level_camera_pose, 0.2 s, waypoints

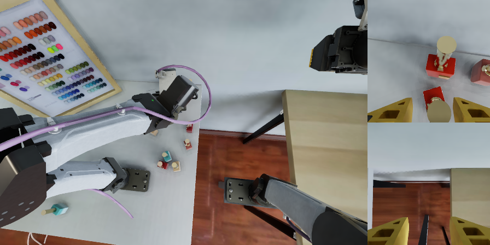R 278 295 226, 3 88 48, 100 1 -9, 34. L -77 529 281, -6 72 69, 100 1 8, 33. Camera 606, -5 95 31, 100 6 0
R569574307503588548600501491034 L481632320494572569600501508033

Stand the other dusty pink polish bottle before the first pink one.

L481627319494572569600501508034
